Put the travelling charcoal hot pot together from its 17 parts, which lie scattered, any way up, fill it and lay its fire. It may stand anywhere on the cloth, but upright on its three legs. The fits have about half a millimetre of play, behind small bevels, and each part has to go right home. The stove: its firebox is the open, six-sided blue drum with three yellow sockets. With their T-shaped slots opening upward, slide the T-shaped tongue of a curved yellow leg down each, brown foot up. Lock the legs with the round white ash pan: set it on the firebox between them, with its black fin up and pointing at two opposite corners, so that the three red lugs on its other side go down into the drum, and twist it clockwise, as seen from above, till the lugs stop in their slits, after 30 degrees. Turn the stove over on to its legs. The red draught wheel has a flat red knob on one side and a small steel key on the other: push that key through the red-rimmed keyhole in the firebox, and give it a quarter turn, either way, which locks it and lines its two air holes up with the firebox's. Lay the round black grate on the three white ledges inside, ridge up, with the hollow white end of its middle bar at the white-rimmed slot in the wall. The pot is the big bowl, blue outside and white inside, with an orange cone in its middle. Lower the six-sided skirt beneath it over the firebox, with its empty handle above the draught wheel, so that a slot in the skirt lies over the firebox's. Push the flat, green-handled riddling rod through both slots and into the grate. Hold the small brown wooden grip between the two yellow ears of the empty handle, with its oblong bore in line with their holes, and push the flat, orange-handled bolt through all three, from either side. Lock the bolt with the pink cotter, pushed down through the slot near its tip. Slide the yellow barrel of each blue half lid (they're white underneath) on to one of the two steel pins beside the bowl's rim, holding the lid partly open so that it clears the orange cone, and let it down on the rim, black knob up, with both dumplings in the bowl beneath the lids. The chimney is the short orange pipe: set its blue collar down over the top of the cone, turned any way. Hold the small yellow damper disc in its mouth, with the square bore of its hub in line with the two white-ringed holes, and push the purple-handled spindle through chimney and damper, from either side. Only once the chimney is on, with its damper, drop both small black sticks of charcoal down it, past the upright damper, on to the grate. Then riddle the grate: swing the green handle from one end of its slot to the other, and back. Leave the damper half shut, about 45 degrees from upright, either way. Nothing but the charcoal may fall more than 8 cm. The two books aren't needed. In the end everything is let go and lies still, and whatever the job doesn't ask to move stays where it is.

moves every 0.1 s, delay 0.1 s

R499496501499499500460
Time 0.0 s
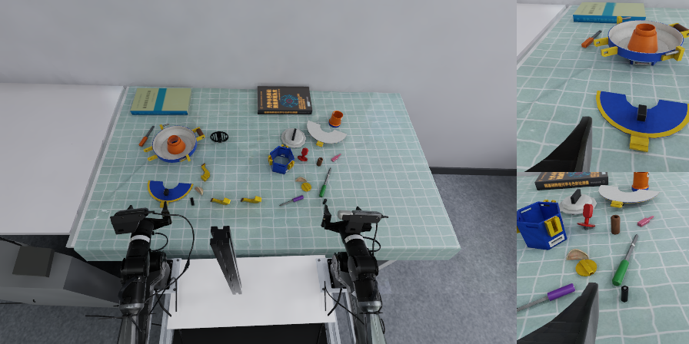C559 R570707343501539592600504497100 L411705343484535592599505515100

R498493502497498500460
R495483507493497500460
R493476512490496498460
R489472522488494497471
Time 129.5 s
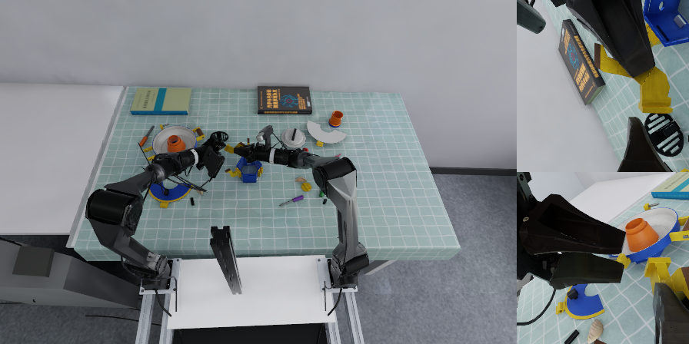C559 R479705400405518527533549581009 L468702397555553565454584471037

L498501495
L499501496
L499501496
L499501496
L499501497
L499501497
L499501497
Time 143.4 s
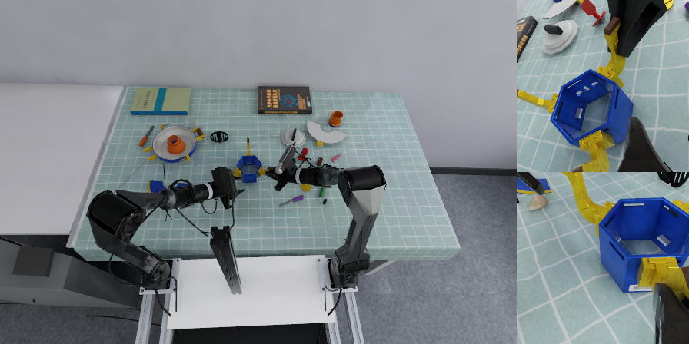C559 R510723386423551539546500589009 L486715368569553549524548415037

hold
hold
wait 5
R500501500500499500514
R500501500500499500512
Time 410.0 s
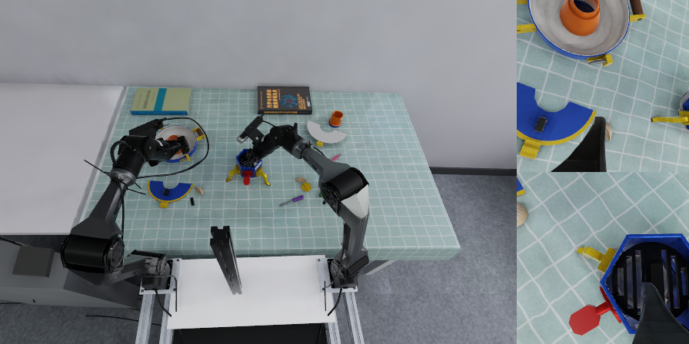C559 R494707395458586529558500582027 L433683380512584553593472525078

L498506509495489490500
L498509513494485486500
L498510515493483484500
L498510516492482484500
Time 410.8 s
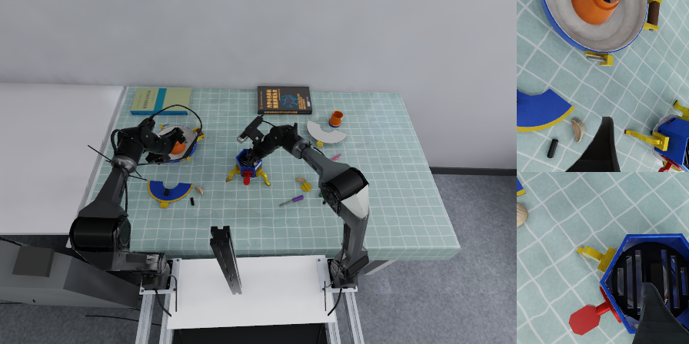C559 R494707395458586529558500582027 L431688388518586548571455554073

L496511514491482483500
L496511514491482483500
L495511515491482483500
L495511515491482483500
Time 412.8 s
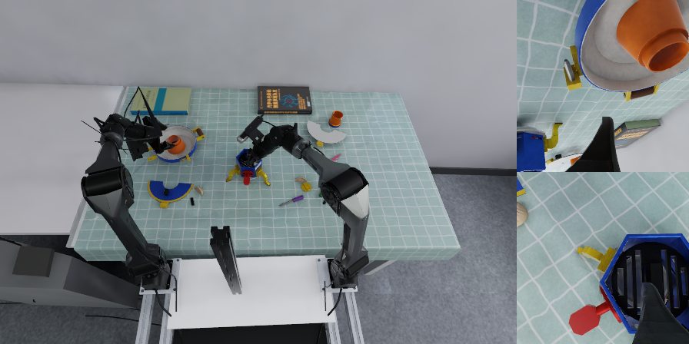C559 R494707395458586529558500582027 L416704412542578546455474586073

L488508511493486484500
L491507508494489486500
L493505506495491488500
L495504505495492489500
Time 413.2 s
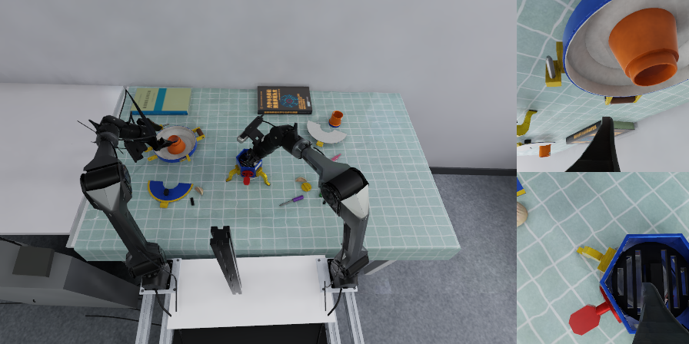C559 R494707395458586529558500582027 L412707416546575548440486579073

L495504505496493490500
L495504505496493491500
L497503503497495492500
L497503502497496493500
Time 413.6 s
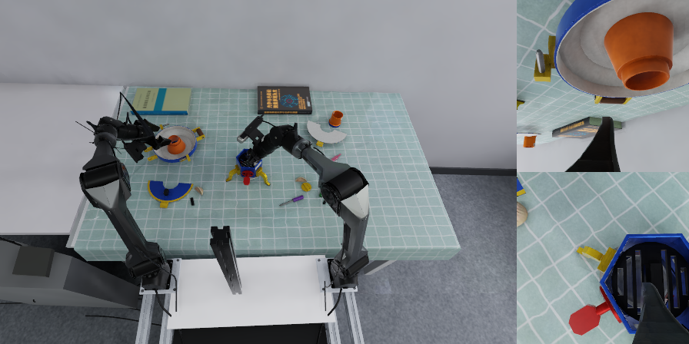C559 R494707395458586529558500582027 L410708417547573549433493574073

L497503503497496493500
L498502502498497494500
L500502501498498495500
L501501500498499495500
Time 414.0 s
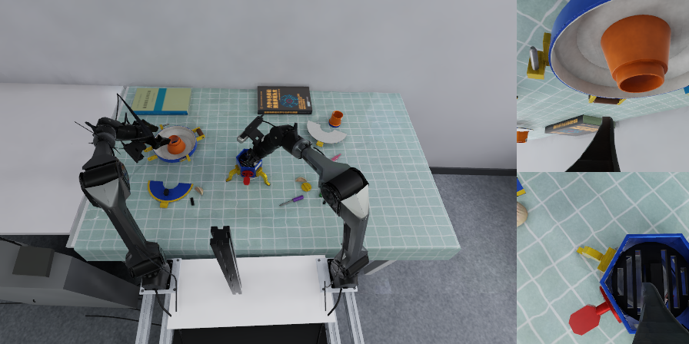C559 R494707395458586529558500582027 L409709418547572550430497571073

L501501500498500496500
L501501500499500496500
L501501499499500496500
L501501499499500497500
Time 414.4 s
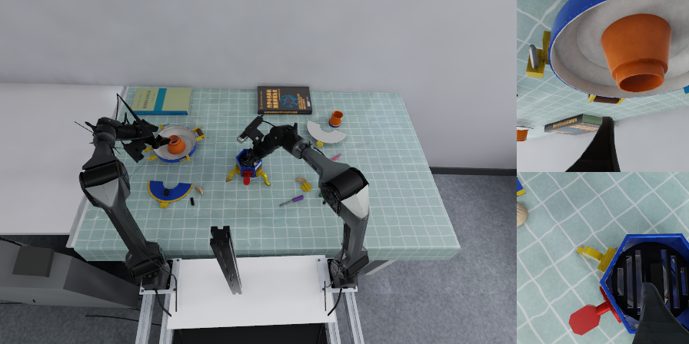C559 R494707395458586529558500582027 L409709418548572550430497571073

L501502499499500497500
L501502499498500497500
L502504499498500497500
L502506500499500497500
L504512501499500497500
L505518502499500497500
L506523504
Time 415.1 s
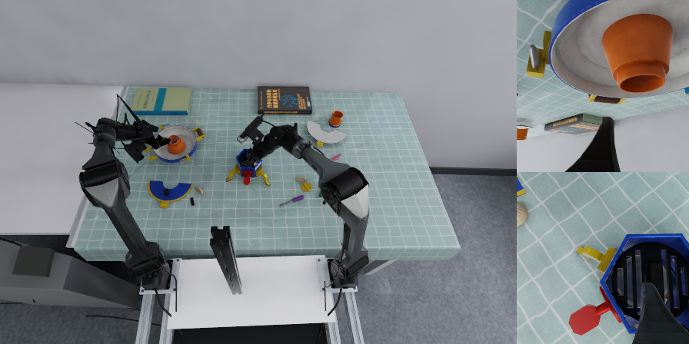C559 R494707395458586529558500582027 L409710418549572550430498571073

L508524506
L507518504
L508515505
L508514506
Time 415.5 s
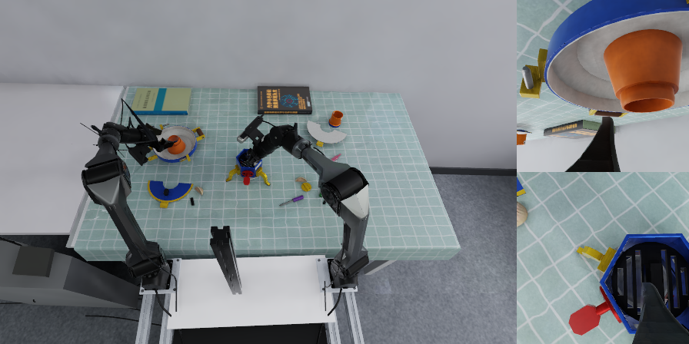C559 R494707395458586529558500582027 L410716419549572550430499571073

L508513505
L508512505
L507511505
L507511505
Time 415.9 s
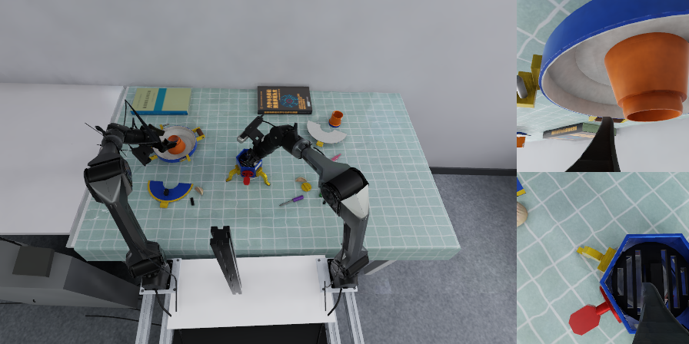C559 R494707395458586529558500582027 L412718421549572550430498571073

L506508504
L506507504
L506507505
L505507504
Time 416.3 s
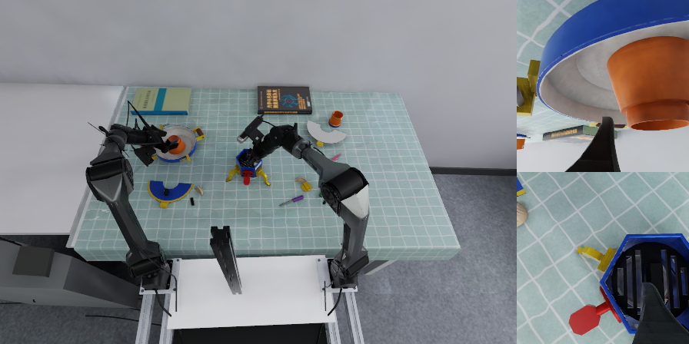C559 R494707395458586529558500582027 L413721422549572549430499571073

L504506504
L503503503
L503502503
L502502503
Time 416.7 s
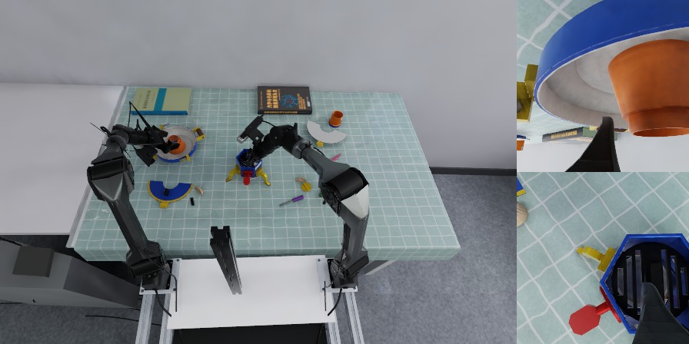C559 R494707395458586529558500582027 L414722422549572549430499571073

L502502502
L502502502
L502501502
L502501502
L502501502
L502502502
L502501502
L501501502
L501501502
L501501502
L501501502
L502501503
L502501503
L501500502
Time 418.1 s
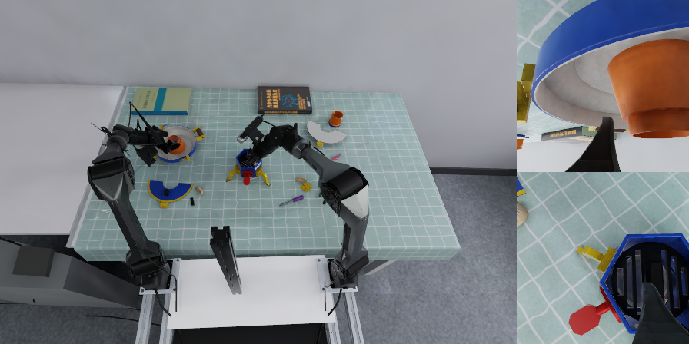C559 R494707395458586529558500582027 L414722423549571550429500571073

hold
hold
hold
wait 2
L501501500500500500460
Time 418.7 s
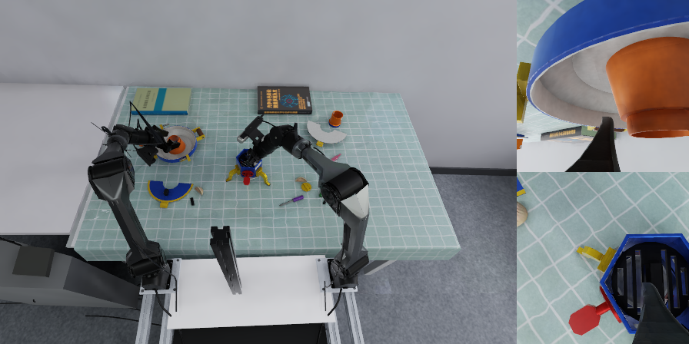C559 R494707395458586529558500582027 L414722423549571550429500571073

L501500500500500500460
L501500500500500500460
L500500500500500500460
L500500500500500500460
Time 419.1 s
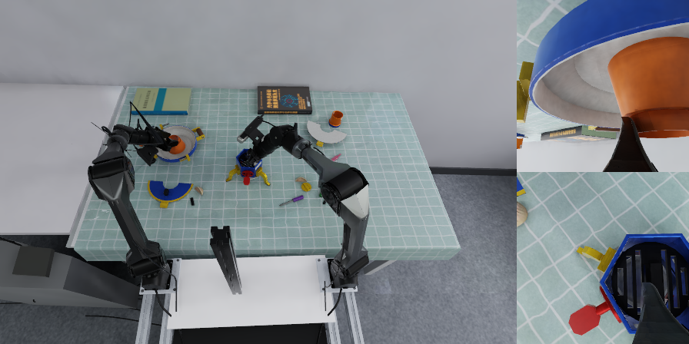C559 R494707395458586529558500582027 L414722423550571550429500571047

L500500500500500500460
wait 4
L500499500
L499498500
L499495500
L499493500
L499490500
L500487499
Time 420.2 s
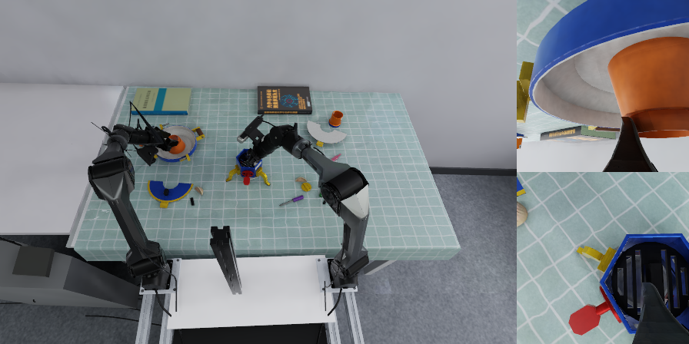C559 R494707395458586529558500582027 L414722424549571550429500570047

L500487499
L501487499
L501487499
L501487500
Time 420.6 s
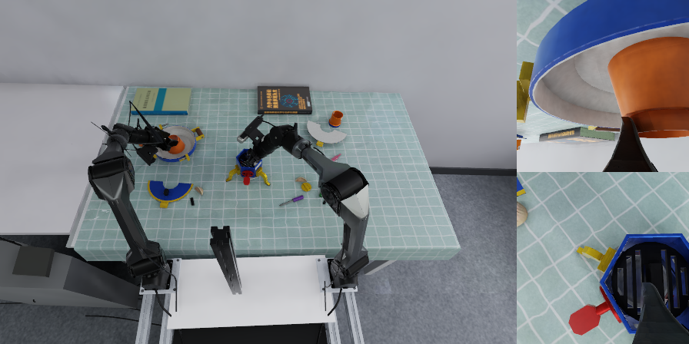C559 R494707395458586529558500582027 L414722424549572549429501570047

L501487500
L501487500
L501488499
L501488499
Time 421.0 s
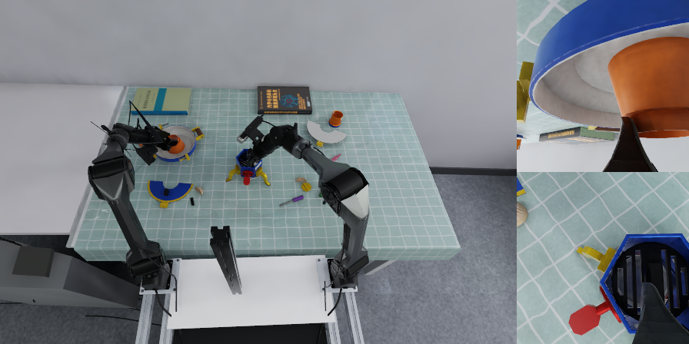C559 R494707395458586529558500582027 L414722424549572549429501570047

L501489500
L500489500
L500489500
L501489500
L500489500
L500489500
L500489500
L500489500
L500489500
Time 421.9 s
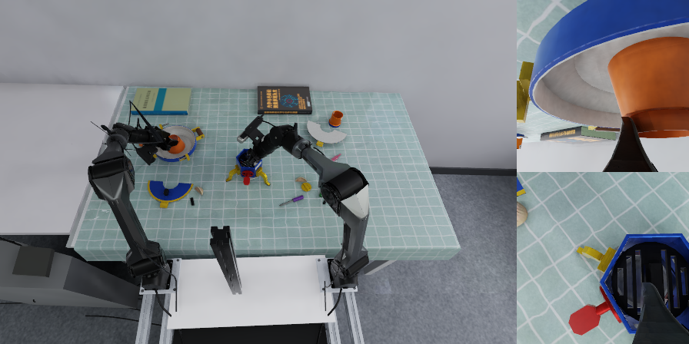C559 R494707395458586529558500582027 L414721423549572549429501571047

L500491500
L500493500
L500497500
hold
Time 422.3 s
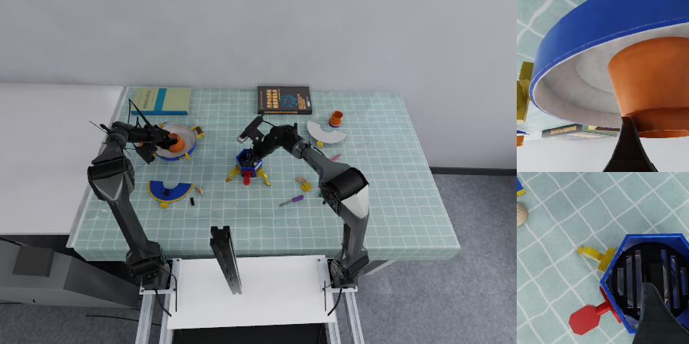C559 R494707395458586529558500582027 L415719423550571549429500571047

hold
L499497500
L498495499
L498491498
L497487497
L497484497
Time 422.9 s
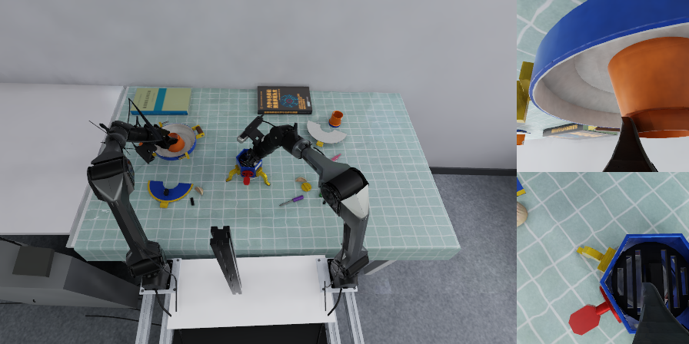C559 R494707395458586529558500582027 L415718423550571549430500571047

L495483497
L496487497
L497491497
L498496498
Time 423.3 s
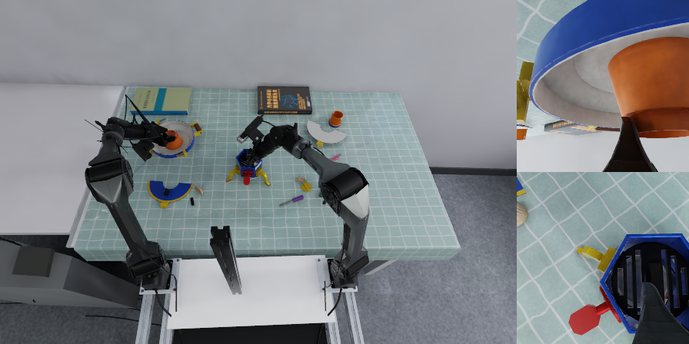C559 R494707395458586529558500582027 L414713422550571549430500571047

L498498500
L498499500
L498499500
L498500500
hold
hold
L498499500
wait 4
R503499499499501501500 L501497499501502501490
R507499499497502502500 L504495498502504503490
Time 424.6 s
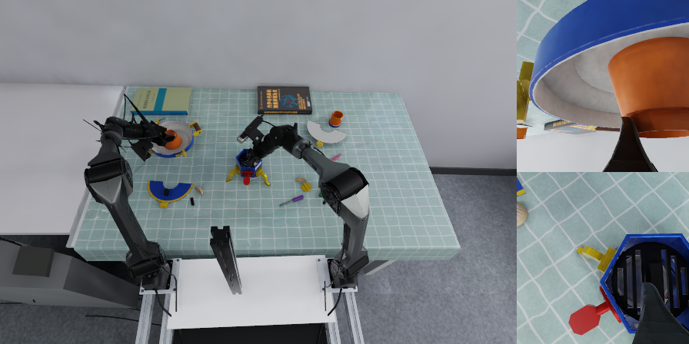C559 R494707395458586529558500582027 L413712422550571549430500571047

R516497498493505504500 L508490494505508506490
R522496495489507507500 L512486491507512509490
R527492492487508510500 L516483487508515511490
R529489490486508512500 L519483484508518512490
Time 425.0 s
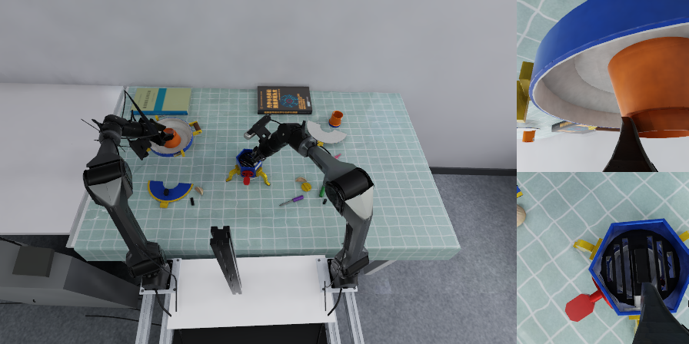C559 R500705395456586526563509577027 L414707420549572550435492576047

R527486489486508515500 L520484482508519513490
R525484488486508516500 L519484482509519514490
R522480488487508517500 L519485481509519514490
R521477488488508518500 L518485481509519514490
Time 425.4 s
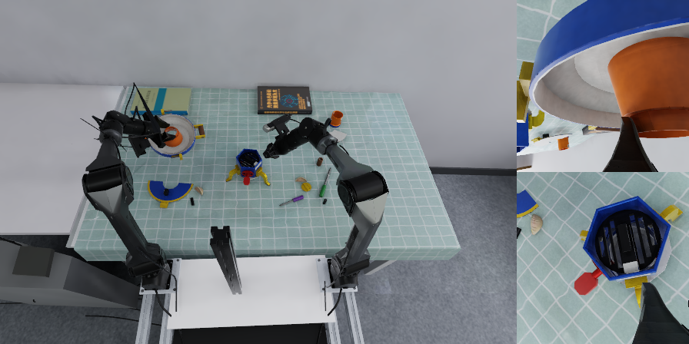C559 R511700392446582519568530567027 L419700415548573548453475585047

R519475489490507520500 L517486480509519513490
R518473489492506521500 L516487480509519513490
R517476491493506521500 L515487480509519514490
R516479493493507520500 L515488480509519514490
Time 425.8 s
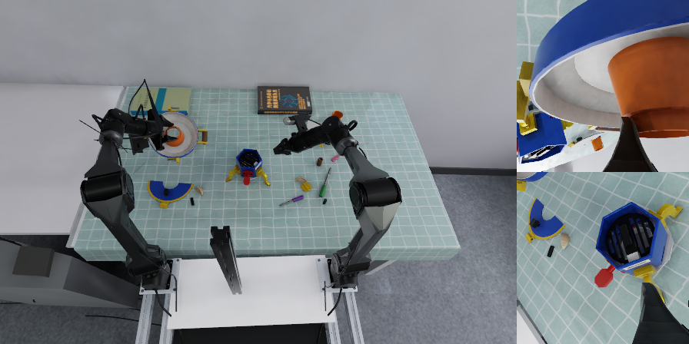C559 R519692390432571518567550555027 L424693409547575546476461589047

R516492496491507519500 L515488479509519514490
R516504499490508517500 L514489479509519514490
R516519500488509516500 L513490480509519514490
R516529502486510515500 L512490480510519514490
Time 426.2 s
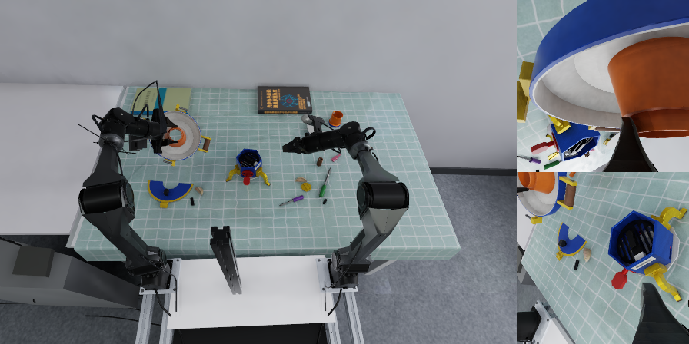C559 R525690389422559521561566543027 L429687402546577544500450587047

R515532503486509514500 L512494482509519514490
R514529502488509513500 L512497485508520515490
R510521501492507510500 L512502490507520515490
R506514500494505508500 L512505493506520515490
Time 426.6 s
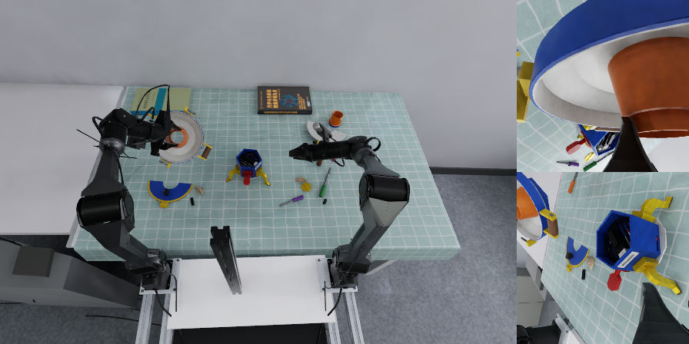C559 R531700390417551523556579526027 L432684396544579542526444579047

R501507500497502505500 L511507495506520515490
R499504500498500504500 L511507496506520515490
R498502499499499503500 L511505497507520515490
R498502499499499503500 L511504498507521514490
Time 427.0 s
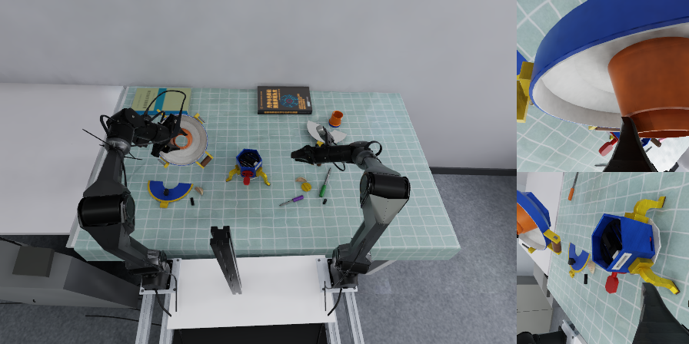C559 R533702390416549524554581521027 L436685393540584537550446568047

R497501499 L510503499507521514490
R497501499 L510503499507521514490
R497501499 L510502500508521515490
R497501499 L509502500508521515490
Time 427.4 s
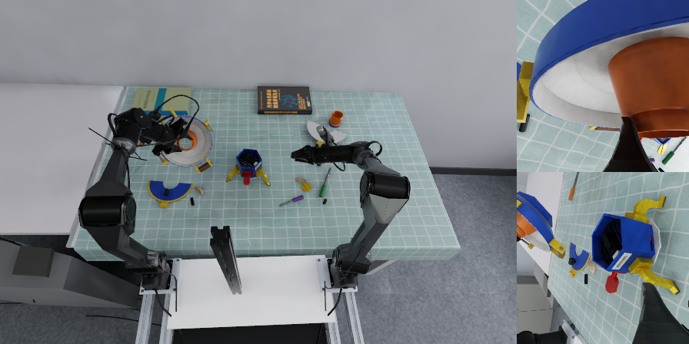C559 R533702390416549524554582521027 L439686391537587533571451551047

R497501499 L509501500508521514490
R498501499 L509501500508521514490
R499501499 L509500501508521514490
L509500501508521514490
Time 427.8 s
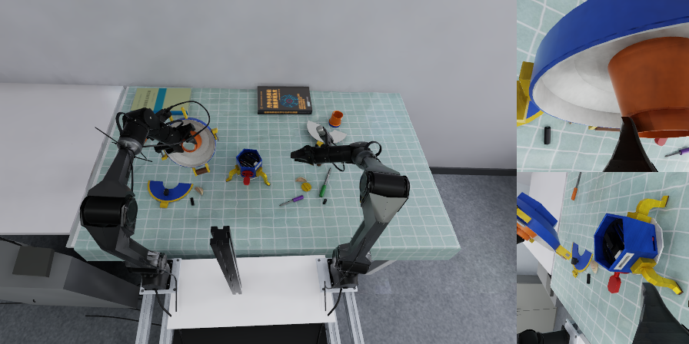C559 R532702390415547524552583521027 L442687389532590531586459530047

L508499501508521514490
L508499501508521514490
L508498501508521514490
L508498502508522514490
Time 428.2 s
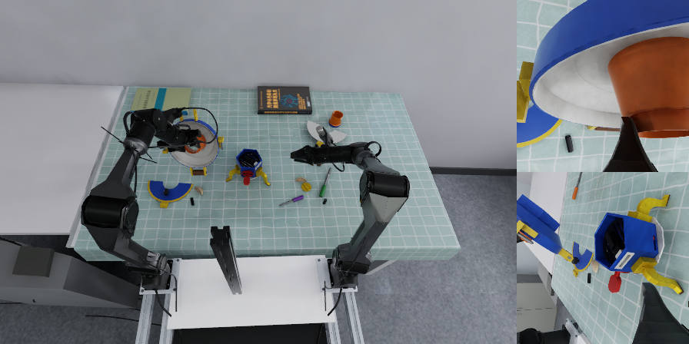C559 R532702390415547523552583521027 L445687388526592530595471507047

L508498502508522514490
L508498502508522514490
L509497502508521514490
L508496503508521513490
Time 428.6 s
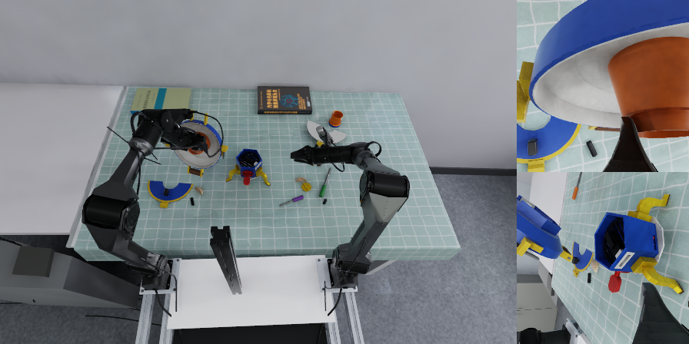C559 R532702390415547523552583521027 L447687387520593530597484483047

L508496503508521513490
L508496503508522514490
L506497504506515510490
L503497505505509506490
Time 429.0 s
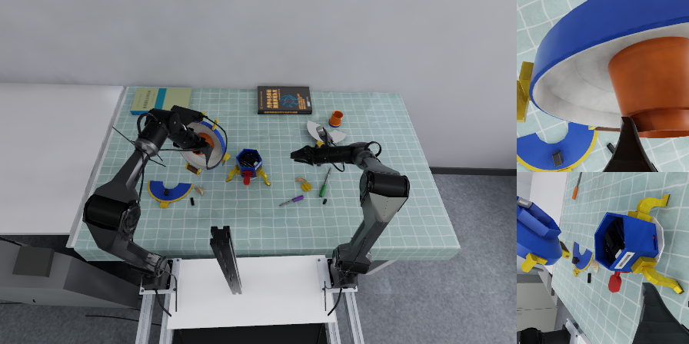C559 R532702390415547523552583521027 L450686386515594531592498461047

L502498506504504502490
L501499506503502501490
L502499505503502501490
L502499505503502501490
L502499506503502501490
L502499506503502501490
L502499506503502501490
L502499506503502501490
L502499506503502501490
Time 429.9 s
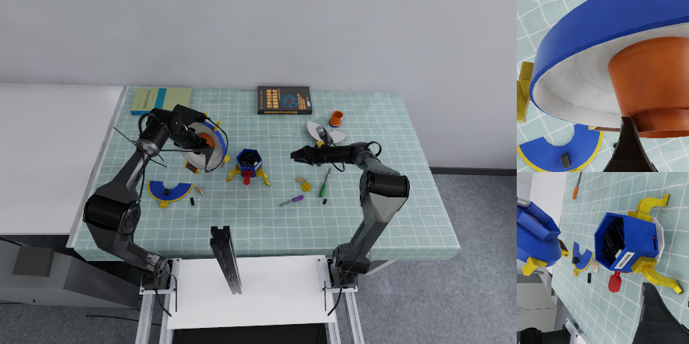C559 R532702390415547523552583521027 L450685386514594531591500457047

L501499505503501501490
L501499505
L501499504
L501500503
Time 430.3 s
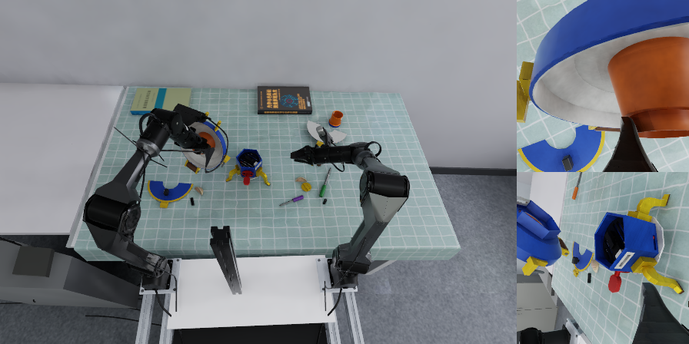C559 R532702390415547523552583521027 L450685386514593533590502456047

L501500503
L501500503
L501500503
L501500503
L501500503
L500500502
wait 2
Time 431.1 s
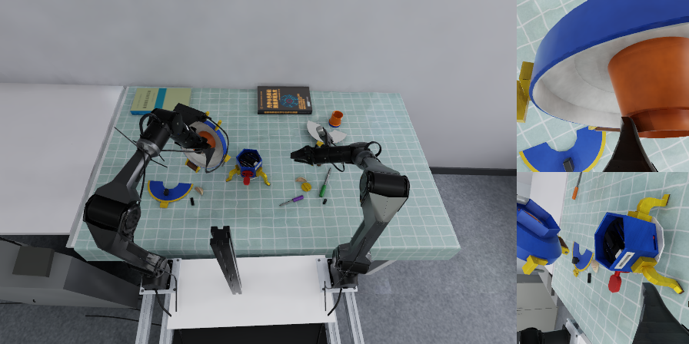C559 R532702390415547523552583521027 L451685387514593534590502456047

hold
L502500500501507504490
L505498499503513508490
L507497498504518512490
L507496498505520513490
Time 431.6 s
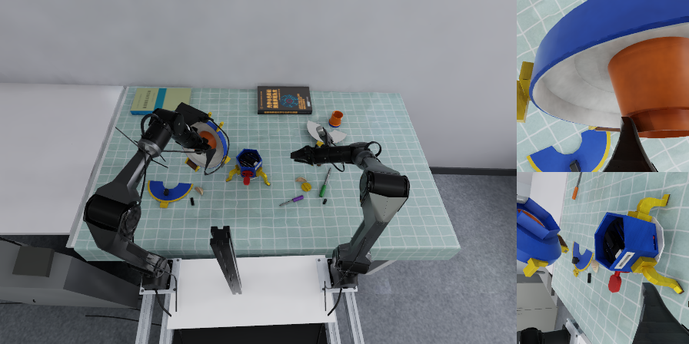C559 R532702390415547523552583521027 L452684387513593535586507449047

L506496497504520513490
L506496497504519514490
L506495497504519514490
L506495496504519514490
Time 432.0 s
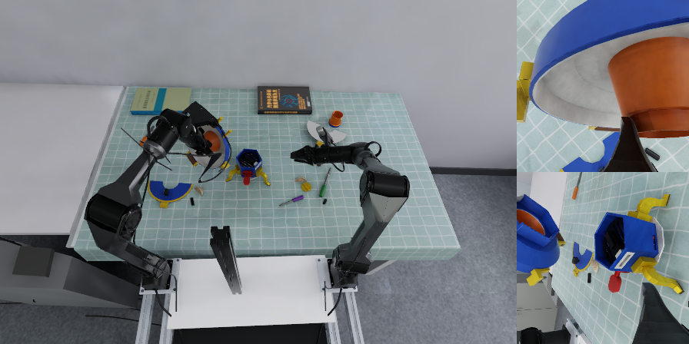C559 R532702390415547523552583521027 L455683387508592538570522432047

L505496496504519514490
L505495496503519514490
L505494496504519515490
L505493496504519515490
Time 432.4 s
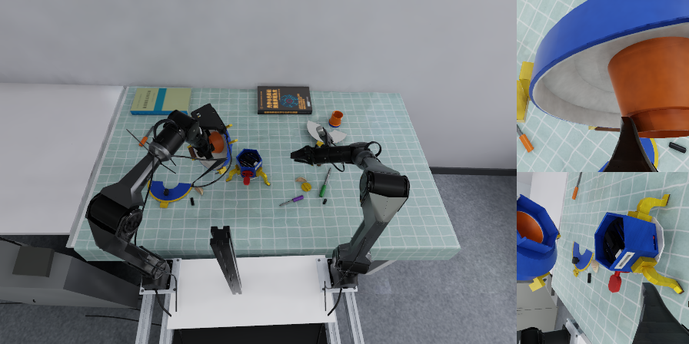C559 R532702390415547523552583521027 L458681386504591542549535420047

L505493496504519515490
L504492496504518515490
L504492496504518515490
L504491496504518515490
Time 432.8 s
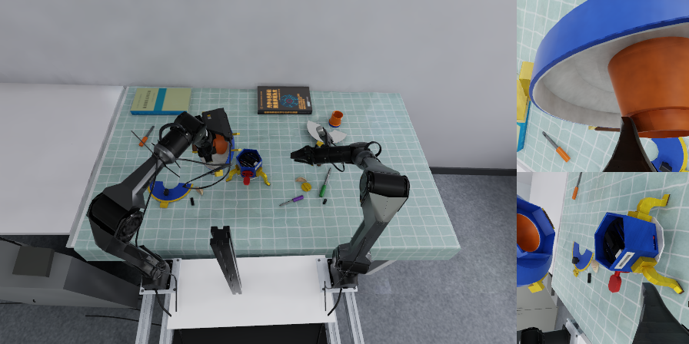C559 R532702390415547523552583521027 L461679385501588547524545414047

L505490496505518515490
L505490496505518515490
L504489496505517515490
L504488496505517515490
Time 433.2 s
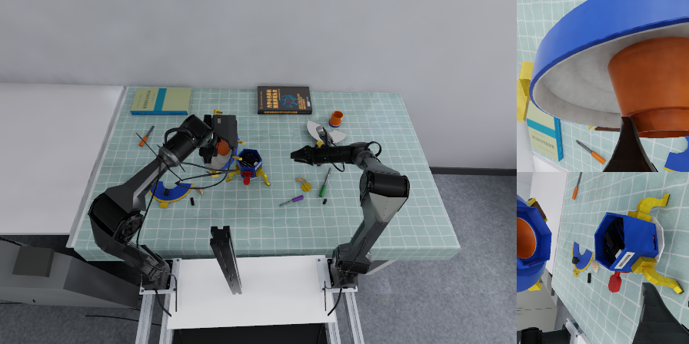C559 R532702390415547523552583521027 L464677385499586552497552414047

L504488497505517516490
L504488497505517516490
L506492500505516517490
L507496503504516517490
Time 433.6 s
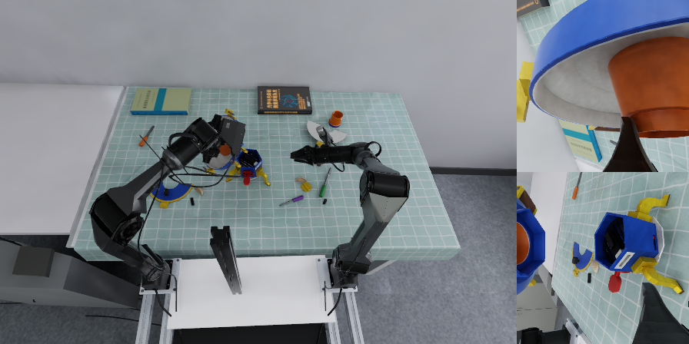C559 R532702390415547523552583521027 L467673384498582557471555421047

L510503507503516518490
L512510510501516519490
L514514512501516520490
L515515512501516519490
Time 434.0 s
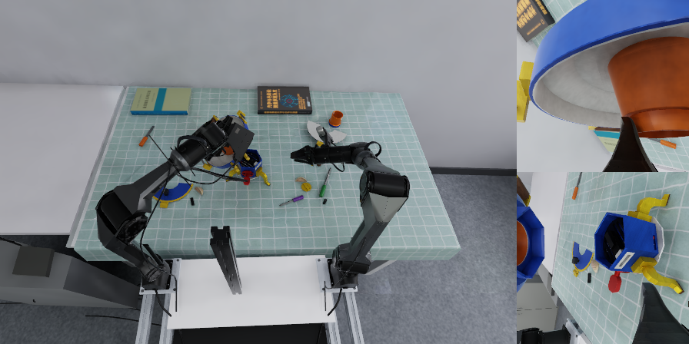C559 R532702390415547523552583521027 L471673386495579561447550431047

L516514512501516519490
L517514513501516519490
L518514512502516519490
L518514512502516519490
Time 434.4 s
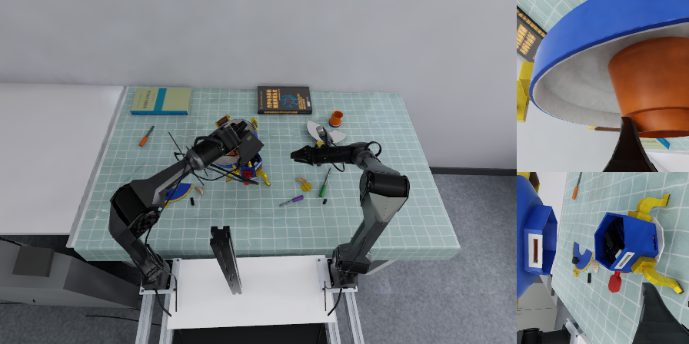C559 R532702390415547523552583521027 L477678389492577563427538444047

L518514511502517519490
L518514511501517519490
L517515510501516519490
L517515509502516519490
